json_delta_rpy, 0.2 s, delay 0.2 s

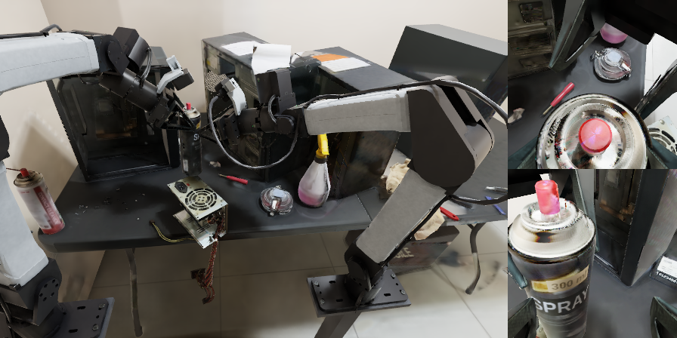R 330 0 245, 43 83 -34, 88 -47 -2, 74. L 329 52 258, 8 -78 -62, -98 -17 9, 52. Camera -244 -3 566, 77 -15 -62, -14 -99 7

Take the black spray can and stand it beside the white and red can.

{"right": {"position": {"x": -9.5, "y": -23.5, "z": 4.3}, "rotation": {"roll": -1.2, "pitch": 2.0, "yaw": -7.5}, "grip": 0.82}, "left": {"position": {"x": -6.6, "y": 28.5, "z": -2.4}, "rotation": {"roll": 0.0, "pitch": -0.1, "yaw": 7.6}, "grip": 0.11}}
